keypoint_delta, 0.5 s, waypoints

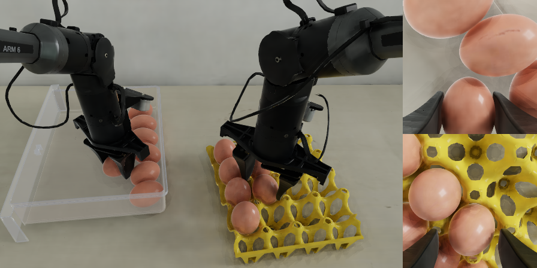R 102 389 334, -2 100 1, 81 2 -58, 53. L -149 432 409, 5 100 -4, 82 -6 -57, 42. Camera 457, 0 66 75, 100 -1 0

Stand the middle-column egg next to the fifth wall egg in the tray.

R501458494492495506487503516 L499437488519496520521502499
